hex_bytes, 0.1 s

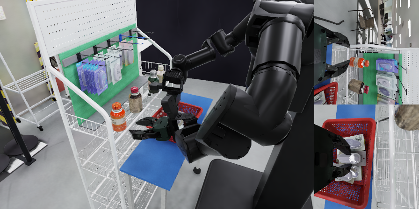R 84 681 916, 1 100 -9, 39 9 92, 37. L -96 531 659, -87 29 40, 42 0 91, 54. Camera 618, 0 54 84, 100 0 0

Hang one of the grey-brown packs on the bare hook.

8067FA7F5800800800BF5800800800800800800634
